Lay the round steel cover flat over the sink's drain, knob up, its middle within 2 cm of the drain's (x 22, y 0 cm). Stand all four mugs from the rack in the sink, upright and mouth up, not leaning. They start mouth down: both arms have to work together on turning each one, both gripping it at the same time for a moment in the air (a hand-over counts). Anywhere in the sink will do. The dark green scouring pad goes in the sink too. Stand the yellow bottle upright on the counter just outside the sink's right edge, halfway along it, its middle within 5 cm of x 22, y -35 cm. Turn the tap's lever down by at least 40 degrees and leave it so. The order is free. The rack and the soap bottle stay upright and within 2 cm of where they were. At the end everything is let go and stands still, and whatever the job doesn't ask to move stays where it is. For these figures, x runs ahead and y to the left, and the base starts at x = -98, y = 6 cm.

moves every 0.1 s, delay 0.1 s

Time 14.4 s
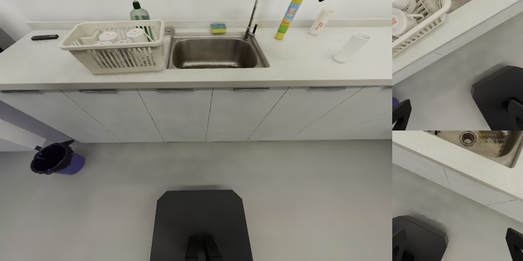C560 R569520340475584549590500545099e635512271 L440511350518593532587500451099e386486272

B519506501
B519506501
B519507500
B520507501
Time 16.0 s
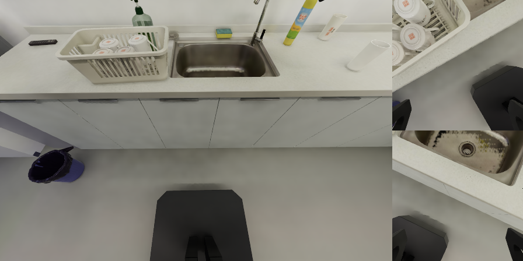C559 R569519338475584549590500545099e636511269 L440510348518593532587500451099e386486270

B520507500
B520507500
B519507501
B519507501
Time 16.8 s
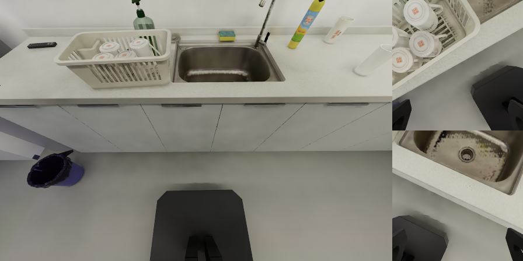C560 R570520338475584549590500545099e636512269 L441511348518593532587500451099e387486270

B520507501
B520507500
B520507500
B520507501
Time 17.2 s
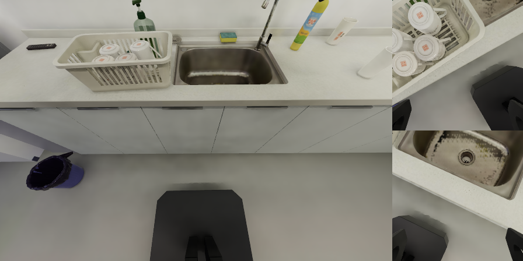C560 R569519338475584549589500545099e635511269 L440510348518593533587500451099e386485270

B520506501
B519506501
B519506501
B519507501
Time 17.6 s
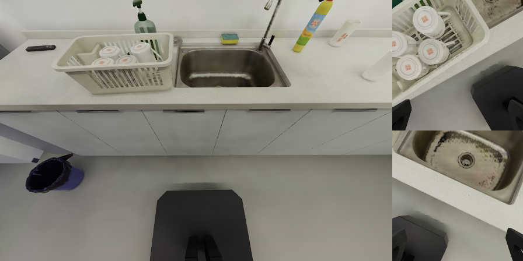C559 R569519339475584549589500545099e636511271 L440510349518593533588500452099e387486270

B520507501
B520507500
B520507500
B520506501
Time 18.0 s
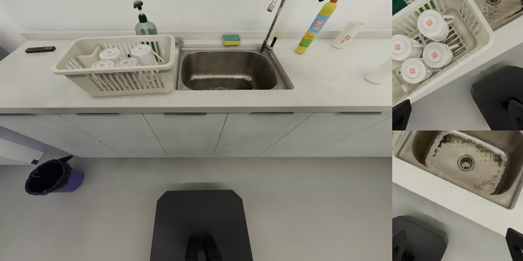C559 R571519338475584548589500546099e639511270 L442510346518593533588500453099e389486268

B520506501
B520506501
B519507501
B519507501
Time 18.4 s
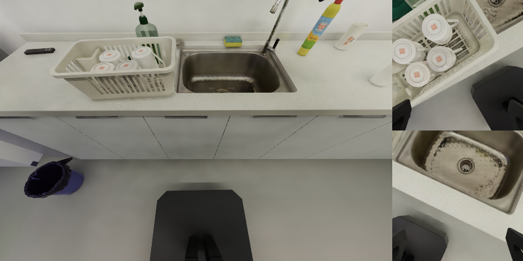C560 R568519339475584549589500545099e635511270 L440510349518593532587500451099e386485271

B519507500
B520507500
B520506501
B520506501
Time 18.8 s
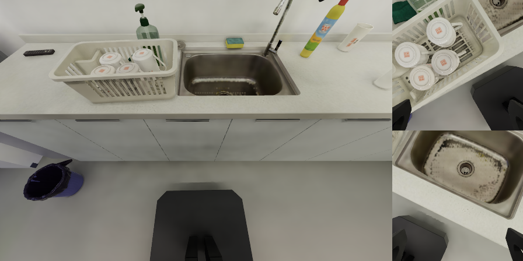C560 R567520339475584548589500546099e634512271 L438511347518593533588500453099e385486268

B520506501
B520507501
B519507501
B519507501
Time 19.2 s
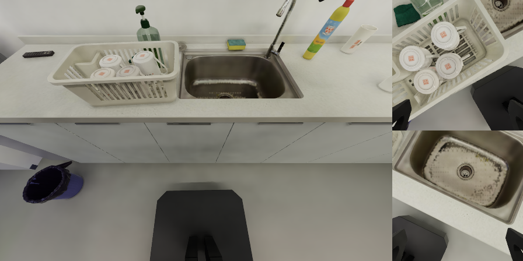C560 R568520339475584549589500545099e635512270 L440511348518593533587500451099e386487270

B519507500
B520506500
B520506501
B520506501
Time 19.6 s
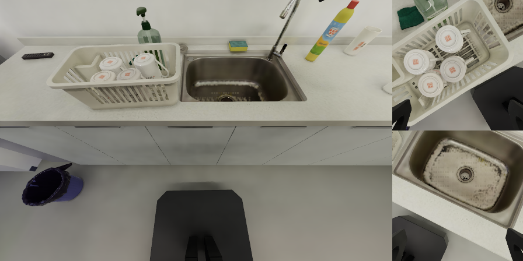C560 R568516337476584549590500544099e635508268 L440507348518593532587500451099e385483270

B520507501
B520507501
B519507501
B519507500
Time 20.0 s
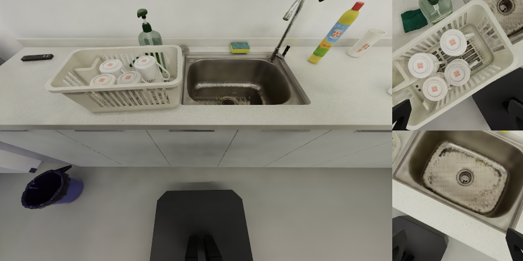C560 R568519339475584549589500545099e634511270 L439510349518593532587500451099e385486271

B519506500
B520506501
B520506501
B520506501
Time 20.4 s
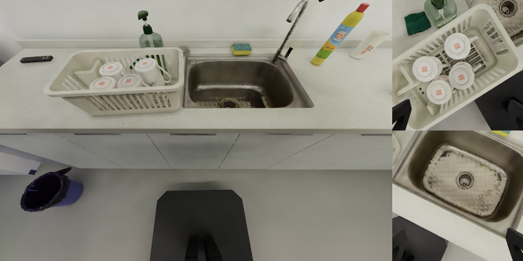C560 R575519334476584549590500544099e640511265 L446510346518593532587500450099e391486268

B520507501
B520507501
B520507500
B520507500
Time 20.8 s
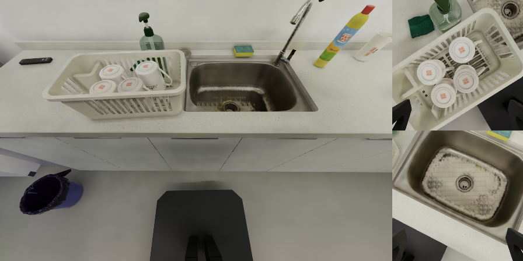C560 R568520337476584549590500544099e635512268 L440511348518593532587500451099e385486271

B519507501
B519506501
B519506501
B519506501
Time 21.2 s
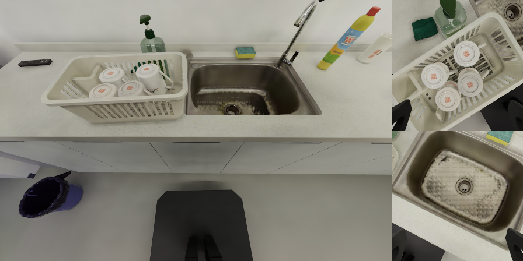C561 R568518339475584549589500545099e635510270 L440509348518593533587500452099e386485270

B520506500
B520507500
B520507501
B520507501
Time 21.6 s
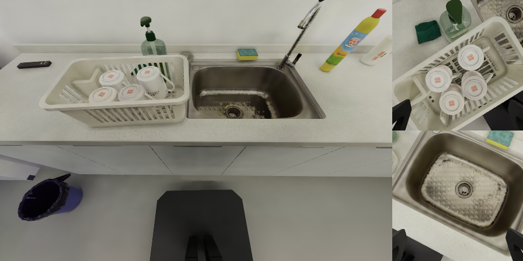C560 R569520338475584549589500545099e636512270 L440511347518593533588500452099e387487268

B520507501
B520506501
B520506501
B519506500
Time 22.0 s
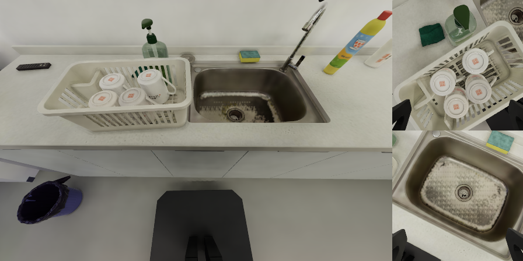C560 R572518339475584549589500545099e639510270 L443509348518593533588500452099e390485270

B519507500
B519507501
B519507501
B520507501
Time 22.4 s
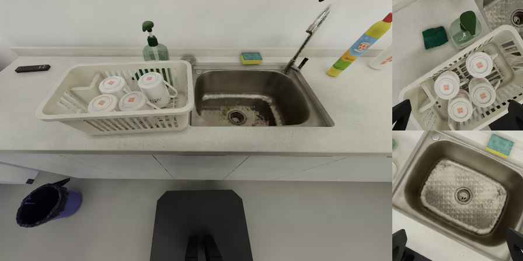C560 R567516341476584549590500544099e633508272 L438507352518593532587500451099e384482274

B520506501
B520506500
B520506500
B520507501
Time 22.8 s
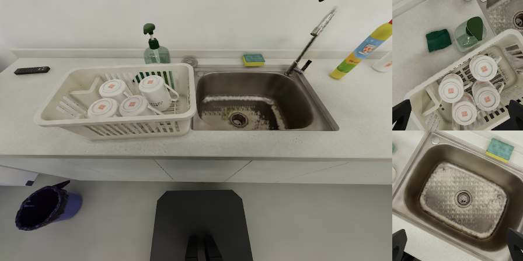C559 R569515337475584549589500545099e636507269 L440506346518593533588500452099e387482268

B520507501
B519507501
B519507501
B519506501
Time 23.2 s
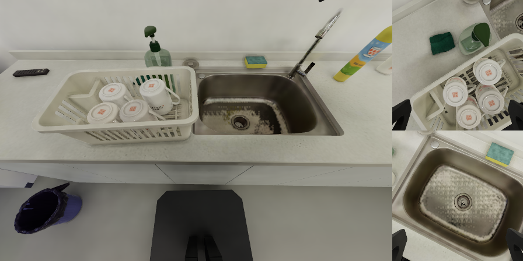C560 R569518339475584549589500545099e636510270 L440509348518593533588500452099e386484270

B520506500
B520506500
B515505501
B510504500
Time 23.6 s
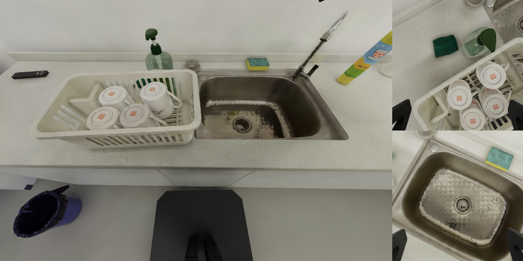C559 R569519337476584549590500544099e635511267 L441509348518593532587500451099e386485270

B506502500
hold
hold
hold
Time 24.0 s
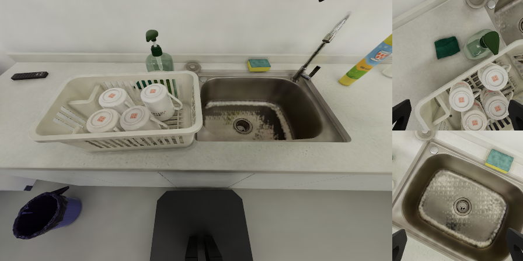C560 R567518339475584549589500545099e634510270 L438509349518593533587500452099e385485271

hold
L499510507498492500500
L499520515496484499500
L502529518494483500500
L504530518494483500500e518489516
L501527519495482499500e520486514
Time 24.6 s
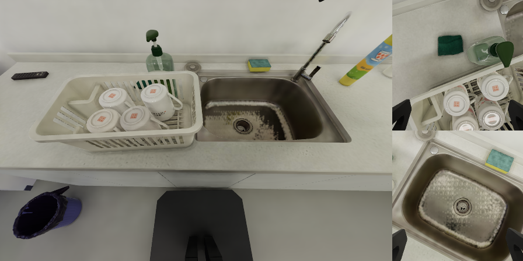C560 R567518339475584549589500545099e634510270 L437517354513594531596496472099e387485275

L497522518495482501500
L499515520497482500500
L502520520496482499500
L502529519494482498500
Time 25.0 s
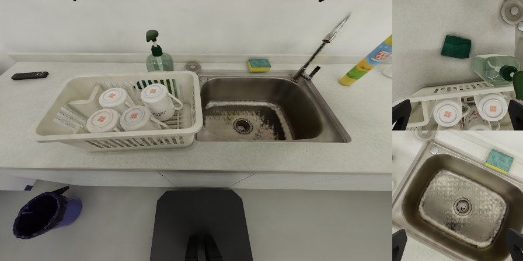C560 R567518339475584549589500545099e634510270 L436525361506596529600494499099e394482281

L501530518494482498500e525499521
L500527517494481498500e526498520
L496523518495481501500
L500521518497481499500
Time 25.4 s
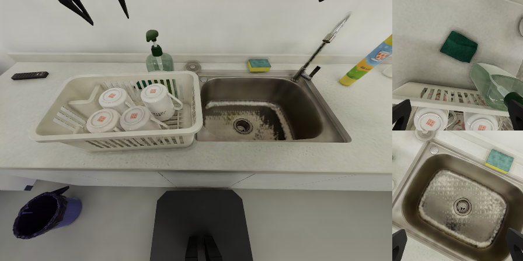C560 R567518339475584549589500545099e634510270 L436537367502598521596493526099e402483289

L502529514495481498500
L503532513495483498500
L503532514496484498500
L503527510497488498500
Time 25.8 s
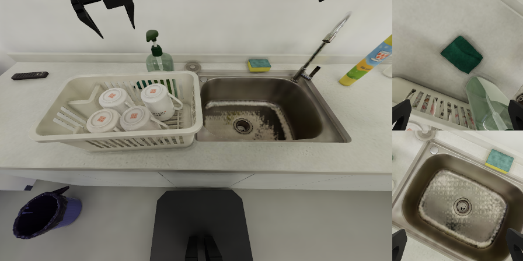C560 R567518339475584549589500545099e634510270 L435548372497599516586494551099e410489297

L503529507497489498500
L502531506497487498500
L503533506497487498500
L505536504496488497500e511534512
